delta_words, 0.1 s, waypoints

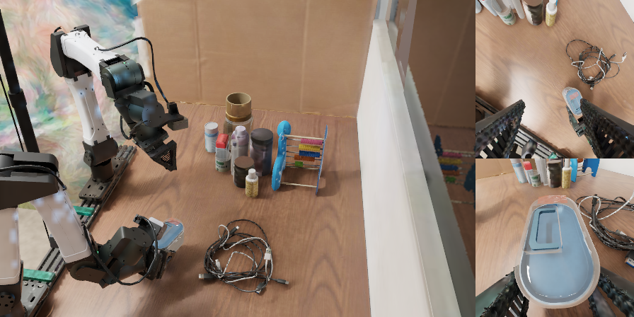R -190 869 801, 42 50 76, 86 5 -50, 56. L -182 690 942, 37 93 6, 53 -15 -84, 77. Camera 914, 0 59 81, 100 0 0

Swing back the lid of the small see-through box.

R left 21 up 15 near 34 tipaway 1 cw 2 tipright 3 close 5 L left 2 down 5 near 45 tipnear 5 ccw 6 tipleft 8 close 1
